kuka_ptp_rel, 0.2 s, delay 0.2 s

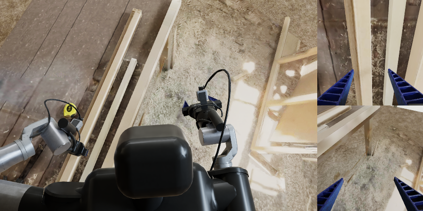R joints 1 -10 0 -120 -14 56 -95, 447 -231 116, 82 11 -56, 14 -99 2, 103. L joints -39 87 -59 -124 66 63 57, 263 312 86, 8 -2 -100, -38 -92 -1, 72. Camera -48 -34 1260, 39 -2 -92, -8 -100 -1

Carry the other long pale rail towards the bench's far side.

L: PTP_REL {A1 3.68, A2 4.30, A3 -0.89, A4 -1.74, A5 -2.62, A6 -6.51, A7 -0.39}
L: GRIP(72.4)
